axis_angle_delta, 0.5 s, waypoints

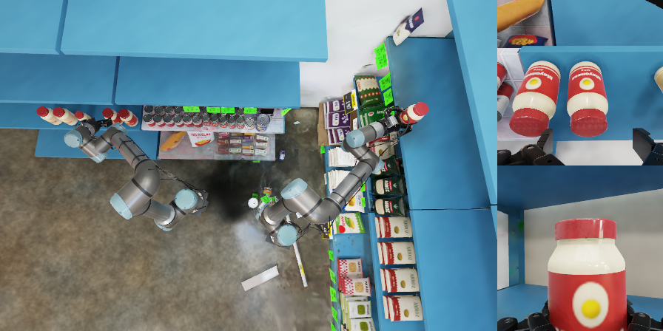R 702 -608 531, 67 -74 -1, -74 -67 1, 70. L 263 912 189, 61 22 -76, -34 94 0, 87. Camera -18 -3 1656, 21 2 -98, 33 -94 5

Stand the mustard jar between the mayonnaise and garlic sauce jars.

right position: -0.4 0.4 0.5; rotation: -0.46 -0.75 -0.48 0.2; gripper: 2.9
left position: -0.3 -0.2 0.2; rotation: -0.94 0.34 0.06 0.1; gripper: 8.8
